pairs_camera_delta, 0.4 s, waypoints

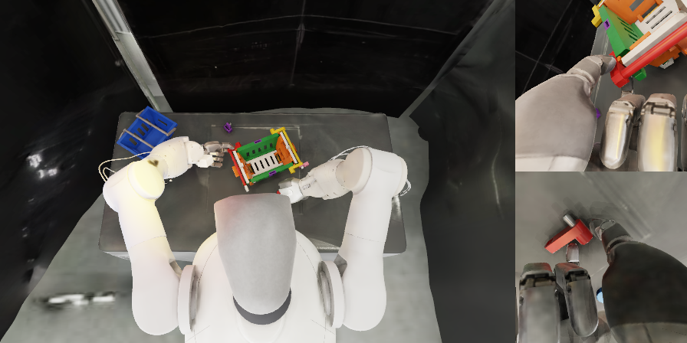R 126 102 1222, 1 9 100, 100 1 -1, 29, tips -49 -74 198, -45 -112 198, -25 -77 96, -5 -80 91, 13 -87 82. L -99 -89 1212, 97 -9 20, -16 38 91, 15, tips -42 83 193, -42 107 193, -25 77 98, -4 79 93, 14 85 83. Camera 1210, 0 -32 -95

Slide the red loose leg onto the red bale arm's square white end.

R: position x=-1 y=+1 z=+3 rotation rx=-0.5 ry=-0.4 rz=+0.7 grip=+3 thumb thumb_x=+0 thumb_y=-1 thumb_z=+0 index index_x=+0 index_y=+1 index_z=+0 | L: position x=+0 y=+0 z=+0 rotation rx=-0.5 ry=+0.6 rz=+0.3 grip=-15 index index_x=+0 index_y=+0 index_z=+0
